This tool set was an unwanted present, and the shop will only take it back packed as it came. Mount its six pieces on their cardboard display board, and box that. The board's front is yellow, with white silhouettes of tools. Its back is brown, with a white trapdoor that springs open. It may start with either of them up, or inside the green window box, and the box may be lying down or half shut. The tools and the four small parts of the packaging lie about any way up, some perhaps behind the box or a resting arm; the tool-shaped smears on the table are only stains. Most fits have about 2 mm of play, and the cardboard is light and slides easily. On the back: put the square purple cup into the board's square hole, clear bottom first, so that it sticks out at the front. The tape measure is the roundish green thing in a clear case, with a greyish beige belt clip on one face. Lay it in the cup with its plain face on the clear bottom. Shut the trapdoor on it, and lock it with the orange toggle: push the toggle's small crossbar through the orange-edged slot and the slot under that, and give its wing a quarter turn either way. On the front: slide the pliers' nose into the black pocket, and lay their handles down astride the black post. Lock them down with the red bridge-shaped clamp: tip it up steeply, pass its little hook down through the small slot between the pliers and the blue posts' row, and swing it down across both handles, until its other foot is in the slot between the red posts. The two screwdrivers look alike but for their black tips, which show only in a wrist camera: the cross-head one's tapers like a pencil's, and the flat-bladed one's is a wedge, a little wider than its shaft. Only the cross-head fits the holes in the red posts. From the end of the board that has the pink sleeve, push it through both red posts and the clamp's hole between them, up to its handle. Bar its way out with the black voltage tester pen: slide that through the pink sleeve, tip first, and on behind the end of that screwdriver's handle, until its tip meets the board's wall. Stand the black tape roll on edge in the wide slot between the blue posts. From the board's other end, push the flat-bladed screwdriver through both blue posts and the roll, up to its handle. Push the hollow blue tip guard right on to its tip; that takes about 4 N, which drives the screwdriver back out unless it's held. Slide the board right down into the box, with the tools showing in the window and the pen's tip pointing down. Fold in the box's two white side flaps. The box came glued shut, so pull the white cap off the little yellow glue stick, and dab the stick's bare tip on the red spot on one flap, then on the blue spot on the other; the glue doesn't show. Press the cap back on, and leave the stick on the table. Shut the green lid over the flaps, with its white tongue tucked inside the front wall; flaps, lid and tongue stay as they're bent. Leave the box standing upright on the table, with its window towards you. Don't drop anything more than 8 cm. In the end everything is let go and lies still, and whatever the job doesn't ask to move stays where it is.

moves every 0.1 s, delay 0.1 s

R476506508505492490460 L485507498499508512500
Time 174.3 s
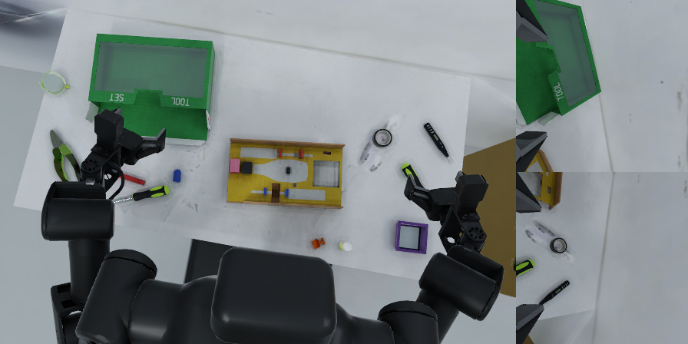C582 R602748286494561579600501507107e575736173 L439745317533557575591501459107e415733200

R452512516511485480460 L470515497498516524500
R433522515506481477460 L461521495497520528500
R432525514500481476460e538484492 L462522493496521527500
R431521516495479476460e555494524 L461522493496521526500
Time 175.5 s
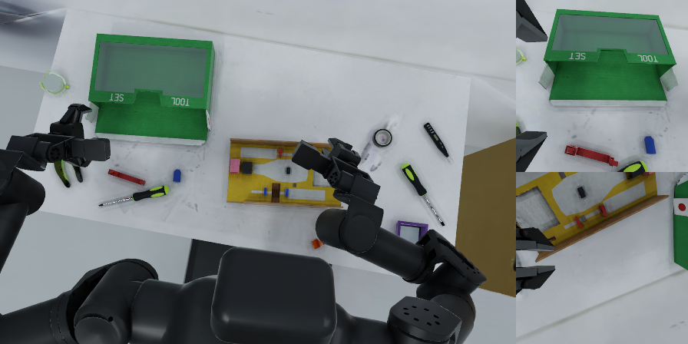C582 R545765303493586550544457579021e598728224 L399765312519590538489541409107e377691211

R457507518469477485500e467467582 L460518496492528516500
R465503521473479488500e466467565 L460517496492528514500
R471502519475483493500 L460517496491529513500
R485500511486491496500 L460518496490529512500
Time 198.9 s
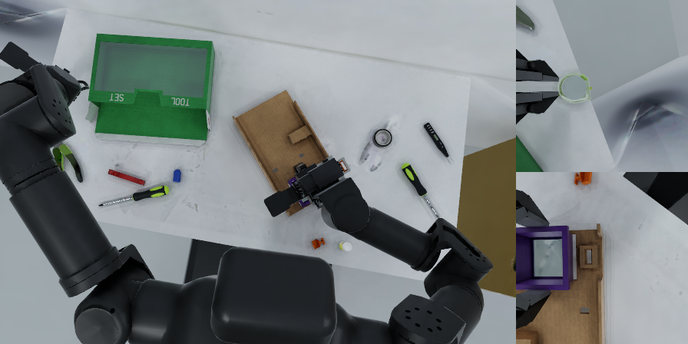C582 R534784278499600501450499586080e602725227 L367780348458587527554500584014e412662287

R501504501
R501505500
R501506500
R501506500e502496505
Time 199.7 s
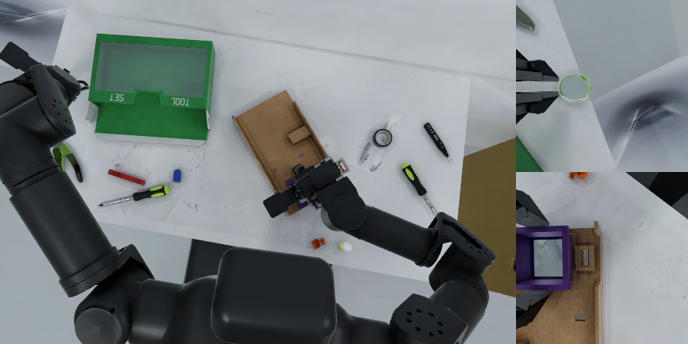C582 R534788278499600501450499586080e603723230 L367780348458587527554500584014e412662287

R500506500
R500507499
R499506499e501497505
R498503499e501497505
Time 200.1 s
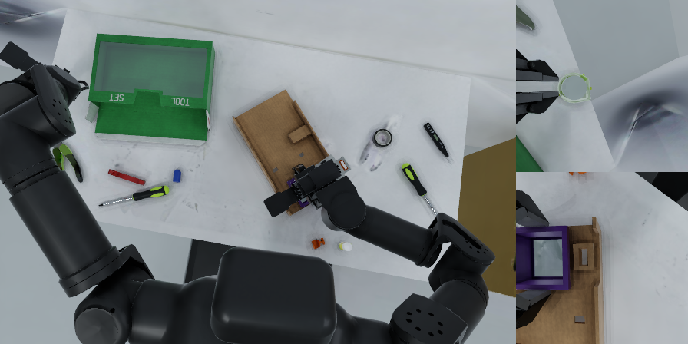C582 R534790278499600501450499587080e603723230 L367780348458587527554500584014e412662287

hold
hold
hold
R501500500500500500514 L500500500500500500540
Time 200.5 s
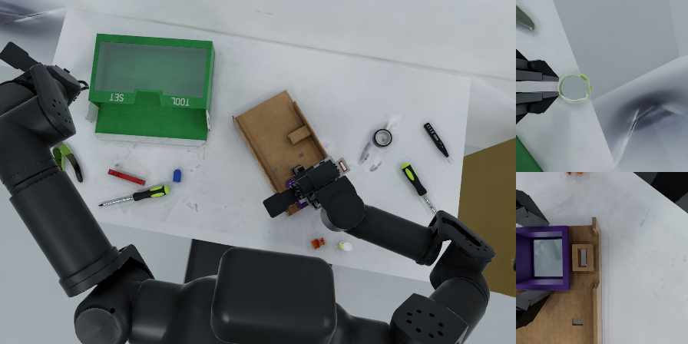C582 R534790278499600500450499586080e603722231 L367780348458587527554500584014e412662287

R500500500500500500512 L500500500500500500540
R500500500499500500510 L500500500500500500540
L500500500500500500540
L500500500500500500533
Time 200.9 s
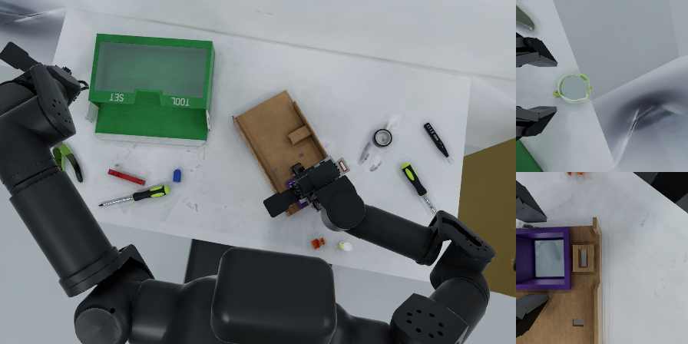C582 R534790278499600500450500586091e603722231 L367780348458587527554500584062e412662287

L500500500500500500519
L500500500500500500507
hold
hold
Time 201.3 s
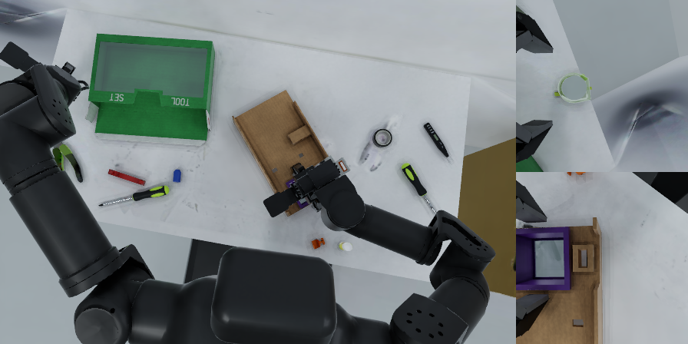C582 R534790278499600500450500586091e603722231 L367780348458587527554500584088e412664287

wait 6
L491511507500495500500
L483522514500490501500
L480529512499491501500
L483529508499493500500
L484526505500496500500
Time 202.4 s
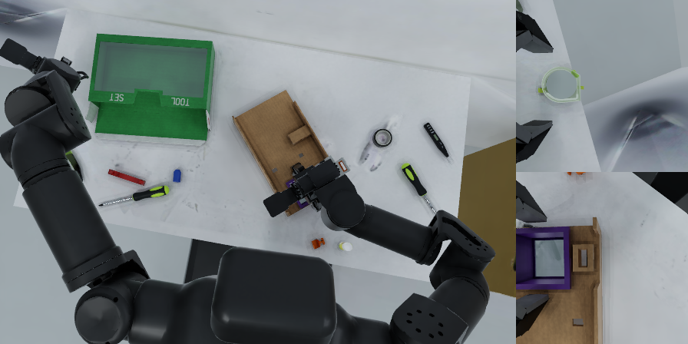C582 R534790278499600500450500586091e603722231 L362787353455587522545500589088e413677287

L486525503
Re502496504 L491516499
Re502496504 L496507498
hold
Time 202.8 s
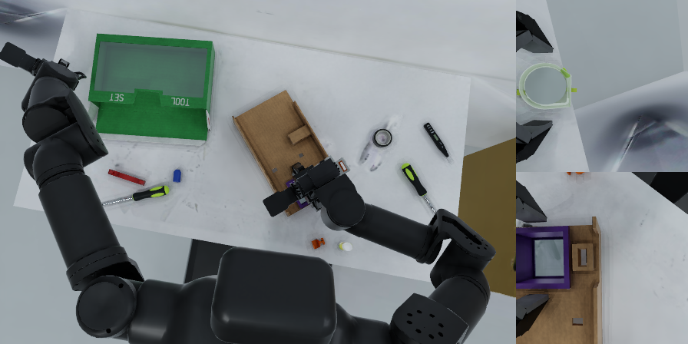C582 R534790278499600499450500586091e603722232 L357795355455587522543500590088e414692285

hold
L499501498
L499501498
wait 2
R500483500 L500500499500500501460
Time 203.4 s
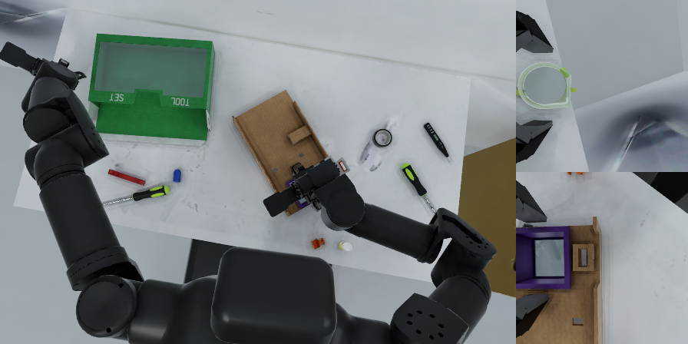C582 R534790278499600500450500586091e604721232 L357795355455587522543500590088e414693284

R501466500 L500500499500500501460
R502456503509495506500 L501500500500500500460
R505454503516490512500 L500499501500500500460
R510458498519487515500 L500500501500500500460
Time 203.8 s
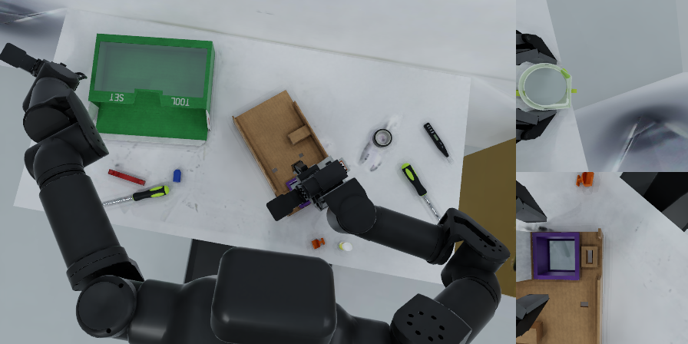C582 R534777278493600507445490583091e610716230 L357795355454586521542500591061e414693285

R510462497522485516500 L500500501500500500460
R512465496523485515500
R512466496524486514500
R513466496525488512500 L502483500
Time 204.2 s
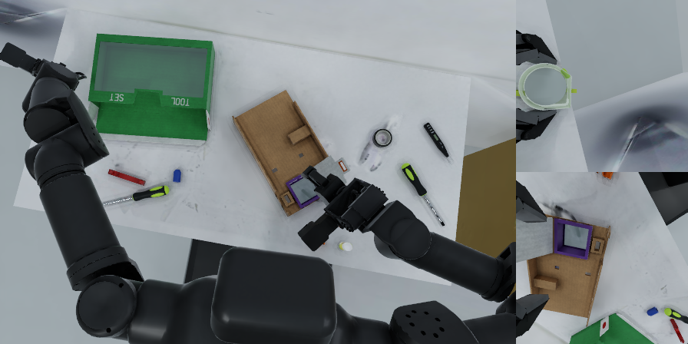C582 R537761278465587535437451560091e627699213 L357795355454586521542500591061e414691285

R513467494526488511500 L503466500
R512467494527489510500 L509461500499501497490
R513468494527490509500 L517466497497502495490
R511470493527491509500 L525471492495502493490
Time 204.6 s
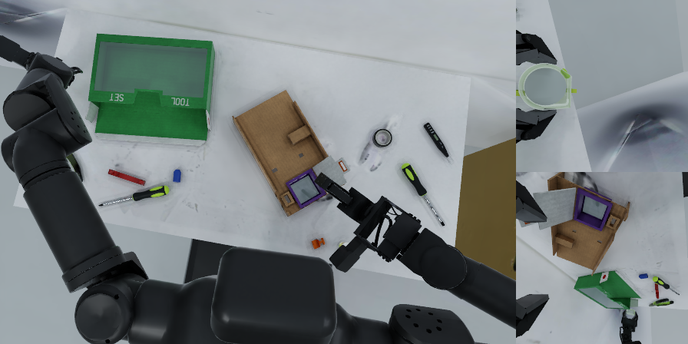C582 R541745278444558559441422521091e634678198 L360784354457588520543501590061e411676287

R510471494527493508500 L529472492494502493490
R492488512519496506500 L539472488493503490490
R474504529511498504500 L547471485492504488490
R477502522506499503500 L544474487492504489490
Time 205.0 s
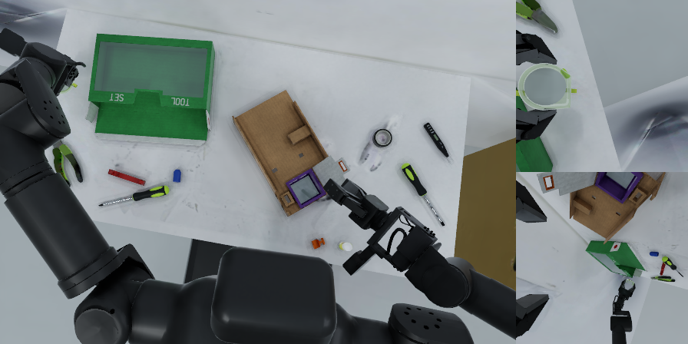C582 R540736280433530568449415488091e634673194 L375774348469594511547505588061e410661286

R493499509 L537478489494504490490
R501500502 L540481487494504489490
L544480485493503488490e504479496
L552478483491504486490e504481496
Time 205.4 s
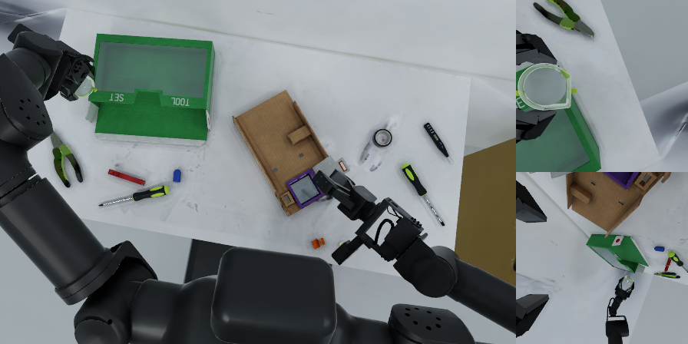C582 R537736284432527568451414485091e633682198 L392766342485599502553506585061e409650283

L557476481490506485490
L562477481491506483490
L563478480492505482490
L563479479492505482490
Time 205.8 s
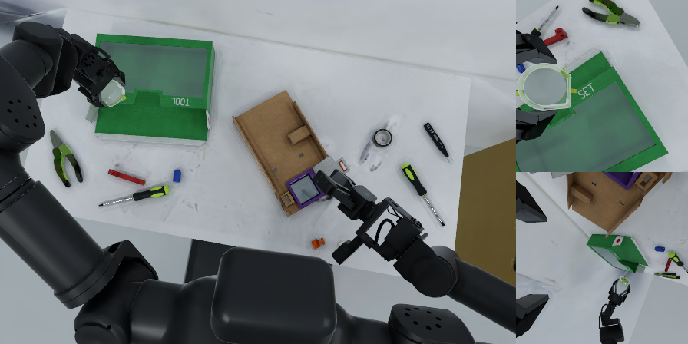C582 R537736284432527568451414485091e633682198 L416757333508599487560506580061e410644281

L563480479492506482490
L564481479492506481490
L564483478492505481490
L564485477492505481490
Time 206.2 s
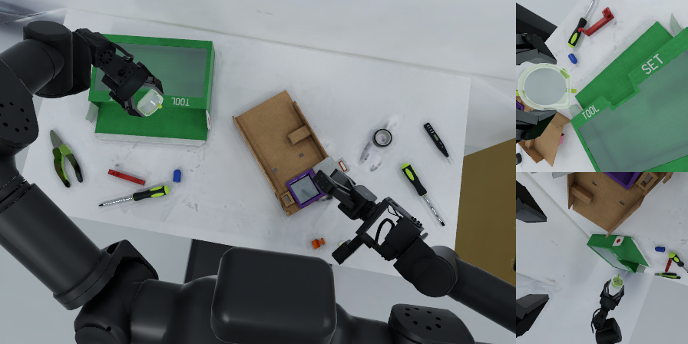C582 R537736284432527568451414485091e633682198 L446748323535590473567496574061e409644281

L564486476492505481490
L564487476493505480490
L564488475493505480490
L565489475493504480490
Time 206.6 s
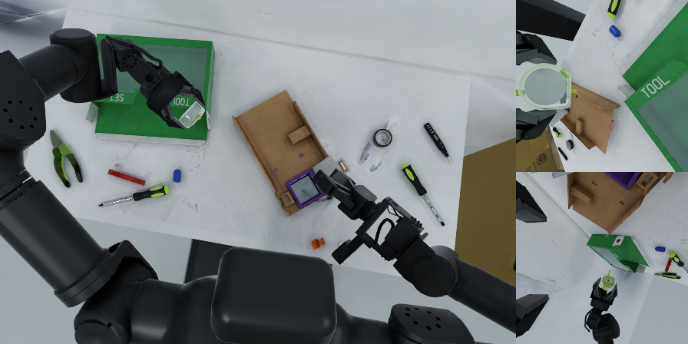C582 R537736284432527568451414485091e633682198 L469743315554576463569486571061e411648283

L565490475493504480490
L565492475494504479490
L565493475494503479490
L564496475494503479490
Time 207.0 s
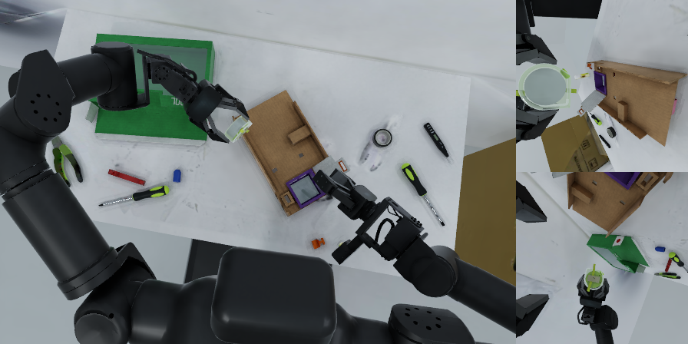C582 R537736284432527568451414485091e633682198 L499738304573550453565470570061e418659289

L564499476494502479490
L563508475494502480490
L563514475494502480490
L537511484496501488490
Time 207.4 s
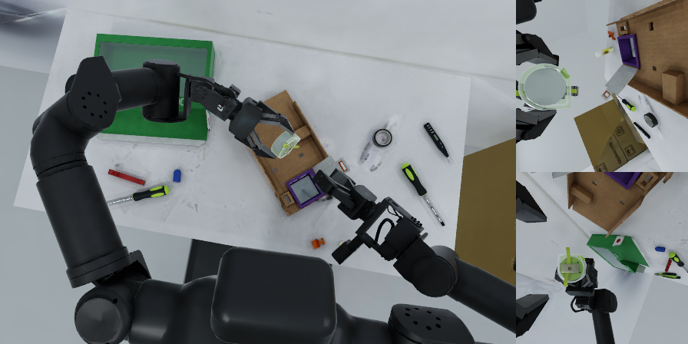C582 R537736284432527568451414485091e633682198 L522739297582526449557458571061e427672294

L511506494499500497490
L500500503
L500498502
hold
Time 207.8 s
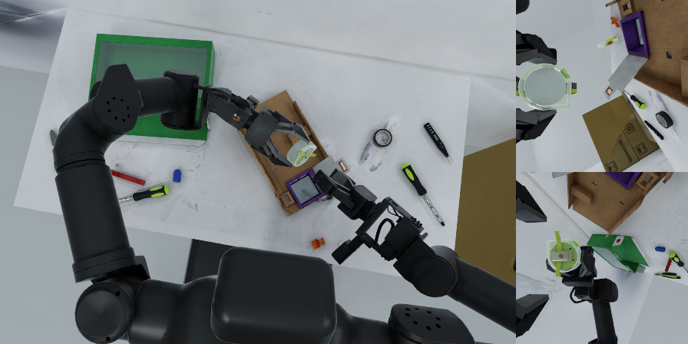C582 R537736284432527568451414485091e633682198 L528741294583520448555456571061e433680295

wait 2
R491505508499500500495
R482510515499500500495
R480509516
R483507515
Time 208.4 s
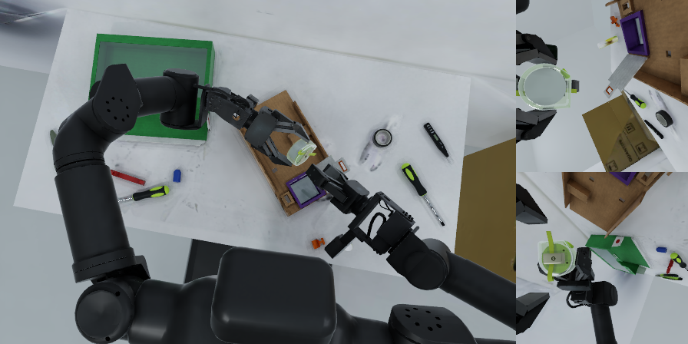C582 R532739288433528568451414486087e632688201 L528741294583520448555456571061e432680295

R485506515
R485505515
R491503509
R497500503
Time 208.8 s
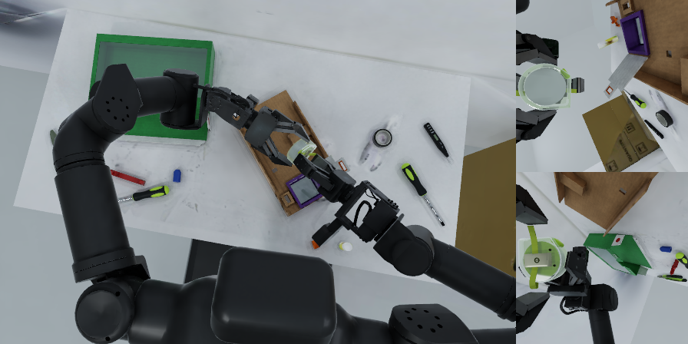C582 R527741294432527568451414486087e629697207 L528741294583520448555456571061e432680295

hold
hold
hold
R500500499499500499460
R500500499499500499460
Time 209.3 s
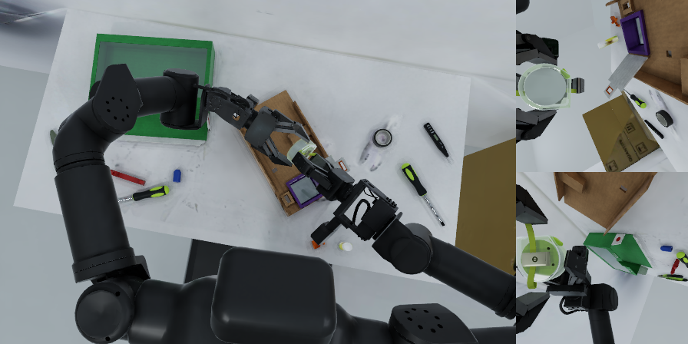C582 R526741294432528568450414486082e629698207 L528741294583520448555456571061e432680295

R500499499500499500460
R500500500500500500460
R500500500500500500460
R500500500500500500460
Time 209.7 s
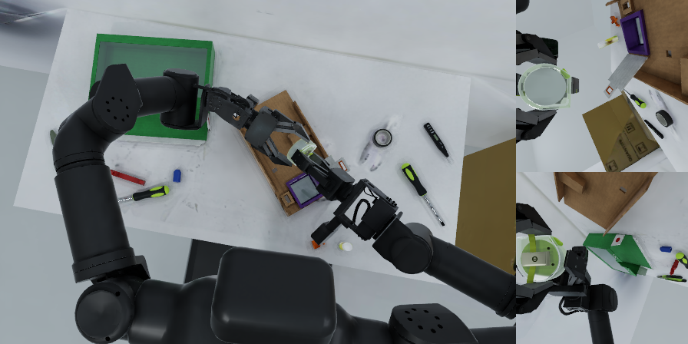C582 R526741294432528568450414486062e629697207 L528741294583520448555456571061e432680295

hold
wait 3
L500500500500500500516
L500500500500500500516
L500500500500500500513
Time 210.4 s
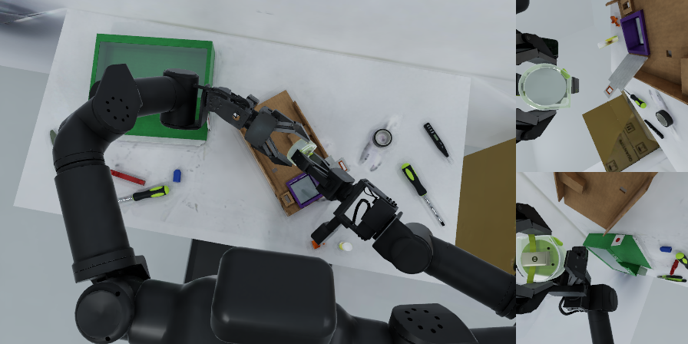C582 R526741294432528568450414486062e629697207 L528741294583519448555456571071e432680295

L500501500500500500505
hold
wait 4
L480496512
L460492524
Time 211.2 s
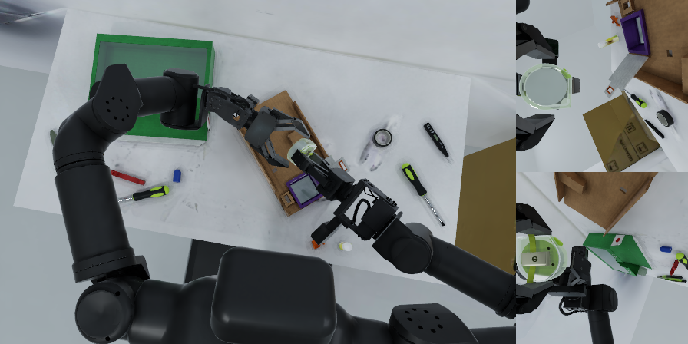C582 R526741294432528568450414486062e629697207 L527740294583519447555456571075e431679294

L450500527504499509500
L450508519507499519500
R503511495488503496490 L455511510510500526500
R505521490475505492490 L459515504512500529500
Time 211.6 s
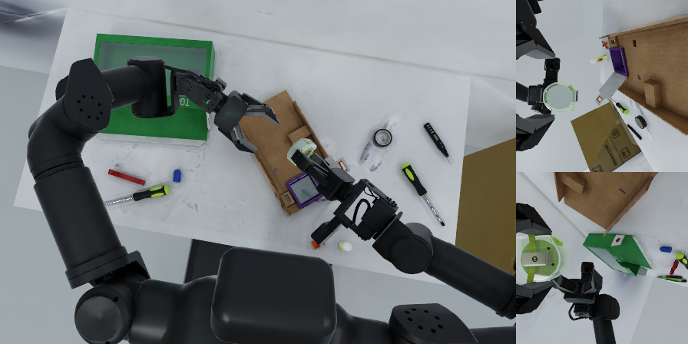C582 R527743294434532568449415490062e629697208 L508742302578538449563462568075e423670292

R504519488473506491490 L460515501513500530500
R505517490474508490490 L459515501513499530500
R503518490474509490490 L460516500514499530500
R502517491475510490490 L460516500514499530500
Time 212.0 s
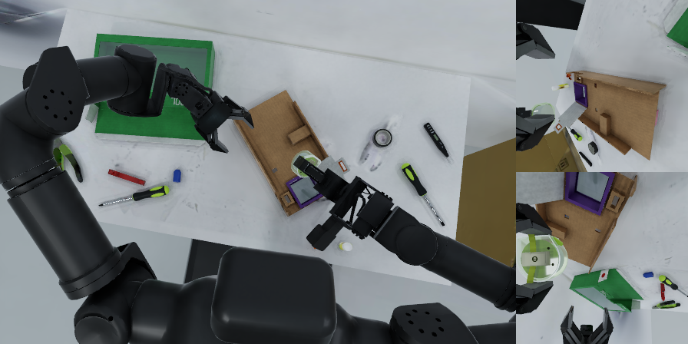C582 R530754288448567554438428531062e628698211 L491751304553576461575481564075e422648289

R502518490476511489490 L460516499514498530500
R502518490477512489490 L459517499514498529500
R502520489477513488490 L476509497508499517500
R503522489477514486490e470531526 L493501496502500505500
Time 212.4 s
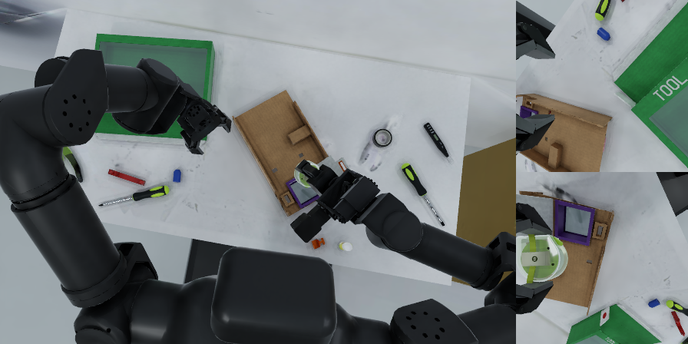C582 R533762284471590532437457564062e621707221 L476758304519596479577499564076e432632285

R502522489478514485490e466529528 L498499499e492502499
R501523488479515485490 Le491503500
R500531492486510489490
R499538496493505494490
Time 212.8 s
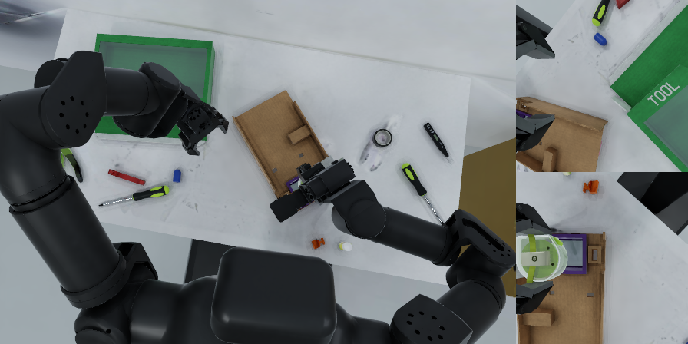C582 R534772279495600505447493585062e609717231 L474758304516597481577500564076e432631285

R502525497497502497490
R500509497e499498504
Re501496505
hold
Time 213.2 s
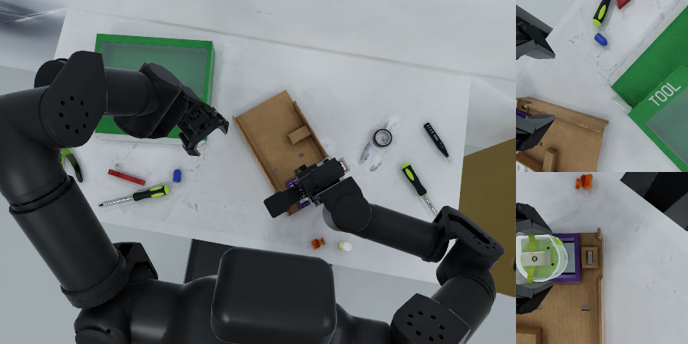C582 R534780278499600501450499586062e605719233 L474758304516597480577500564076e432631285

hold
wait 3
R500502500
R499505500499500500490
R499506499498500501490
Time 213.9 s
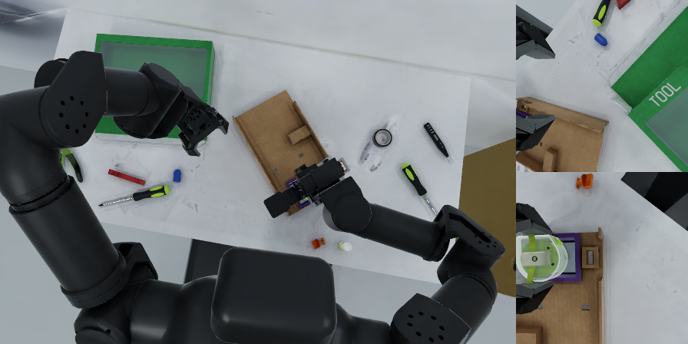C582 R535781278499600501450499586062e606719234 L474758304516597480577500564076e432631285

R498506499
R499506500e501496505
R499505500499500501490e502494506
R501505501
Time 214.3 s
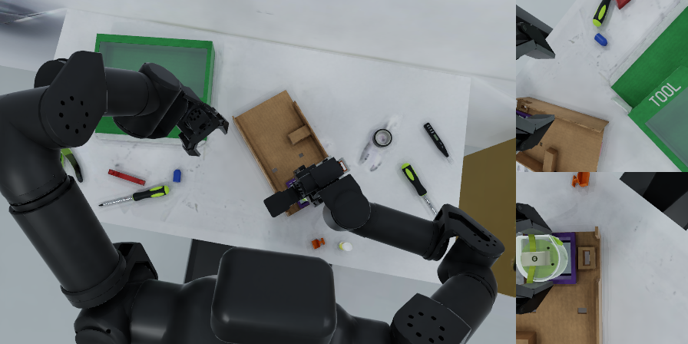C582 R534783278497600499449499586062e606718234 L474758304516597480577500564076e432631285

R502506501
R501507499
R500507499
R499505499
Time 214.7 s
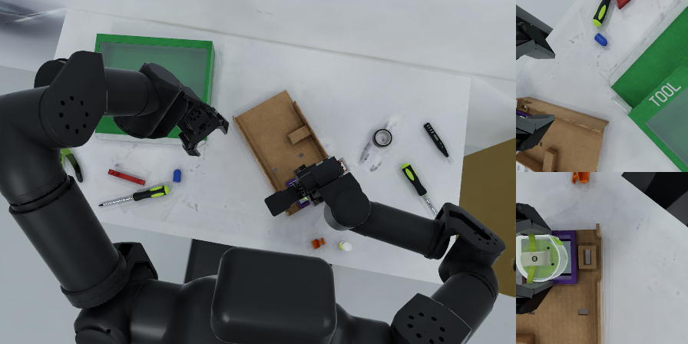C582 R534785278497600499450499586062e606718235 L474758304516597480577500564076e432631285

R499504499
R499505499e500497504
R499507498e500498504
R500506501
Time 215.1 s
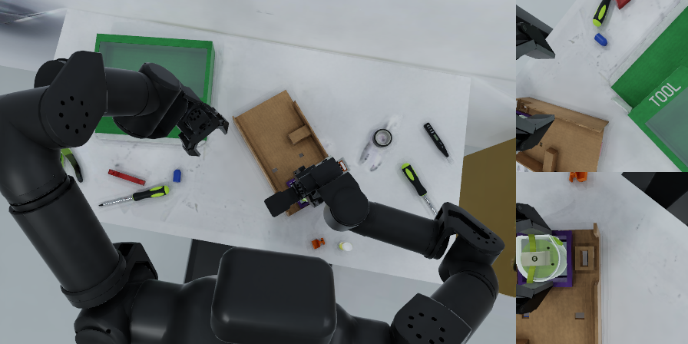C582 R534787278497600499450500586062e606718235 L474758304516597480577500564076e432631285

R500504501
hold
hold
hold
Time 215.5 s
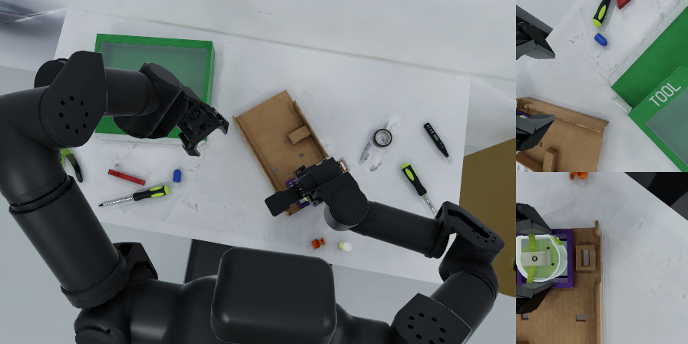C582 R534788278498600499450500586062e606718235 L474758304516597480577500564076e432631285

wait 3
R500500499500500500514
R500500499500500500508
R500500500500500500506
hold
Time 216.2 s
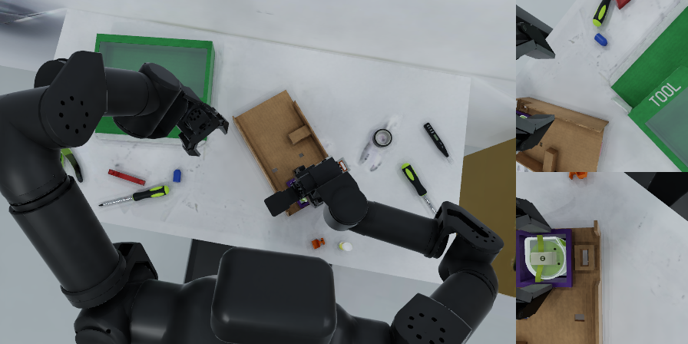C582 R534788278498600499450500586069e606718236 L474758304516597480577500564076e432631285

hold
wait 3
R500483500
R501467500
R507469484501504501500
